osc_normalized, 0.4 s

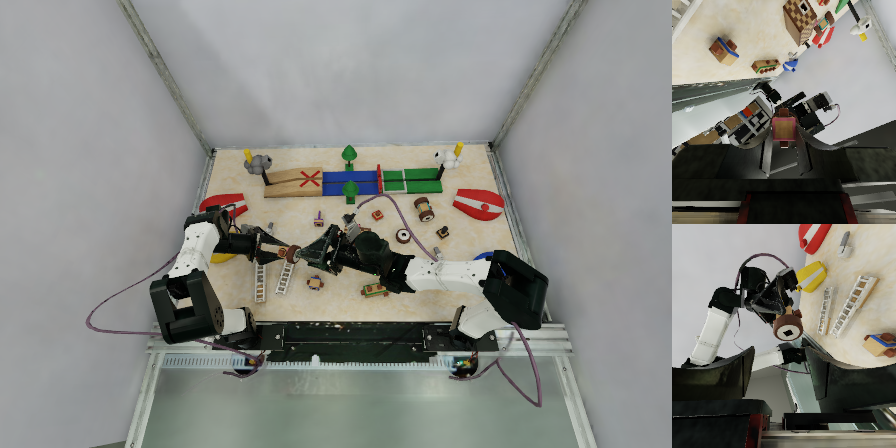R 169 119 218, 38 90 -20, 6 -24 -97, 79. L 200 190 191, 14 -87 -48, 76 -22 61, 31. Camera -156 12 972, 49 4 -87, 1 -100 -4

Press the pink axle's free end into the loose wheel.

[0.057, 0.089, -0.051, 0.031, -0.007, 0.004, -0.74, 0.014, 0.006, -0.038, 0.027, -0.013, 0.001, 1.00]
